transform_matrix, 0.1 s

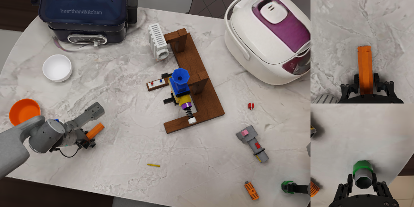R 241 -439 42, 3 1 -100, 4 -100 0, 39. L 303 304 20, 21 -16 -97, -60 -80 1, 32. Camera 178 29 949, 30 5 -95, 16 -99 0
right matrix: 0.999 0.036 0.029 0.241 0.035 -0.999 0.005 -0.439 0.029 -0.004 -1.000 0.042; gripper: 0.039
left matrix: 0.775 -0.597 0.206 0.303 -0.575 -0.802 -0.160 0.304 0.261 0.006 -0.965 0.020; gripper: 0.032

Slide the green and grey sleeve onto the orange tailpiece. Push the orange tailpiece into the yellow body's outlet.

right matrix: 0.999 0.036 0.036 0.242 0.036 -0.999 0.004 -0.440 0.036 -0.003 -0.999 0.038; gripper: 0.000
left matrix: 0.775 -0.597 0.206 0.304 -0.577 -0.802 -0.153 0.304 0.256 0.000 -0.967 0.016; gripper: 0.000
